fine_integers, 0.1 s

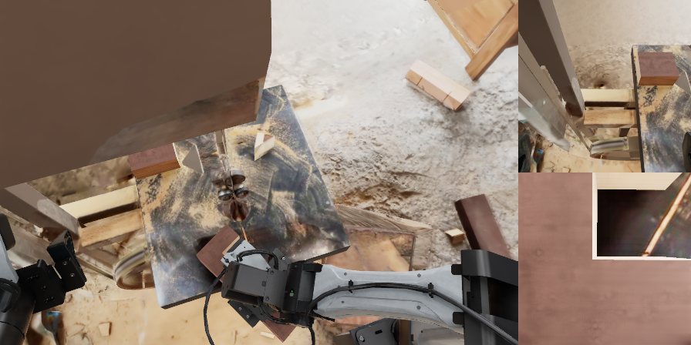R 179 8 45, 32 19 -93, 51 -86 0, 90. L 270 303 320, 83 3 -56, 3 -100 -1, 98. Camera 61 39 812, 42 -13 -90, -30 -95 0
17879,799,4535,-28793,-7874,-5612,9029,26954,30294,32022,-27488,-336,-14665,9820

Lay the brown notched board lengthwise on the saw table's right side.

16702,-497,7103,-28387,-7071,-6391,7494,26957,30294,32029,-27485,-335,-14669,9820
